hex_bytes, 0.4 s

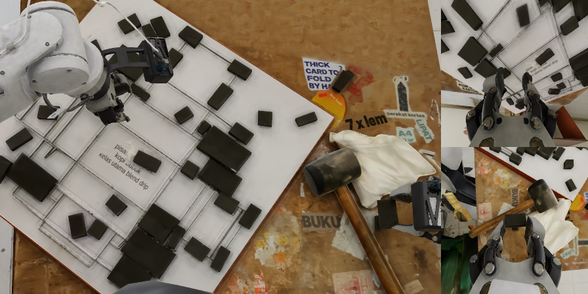R 286 882 150, -75 67 3, 3 0 100, 42. L -174 881 333, 17 98 5, 26 0 -96, 35. Camera 981, 0 96 28, 100 0 0

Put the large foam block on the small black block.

6587ED91C8397E47DABD36847747F97D578291CB81
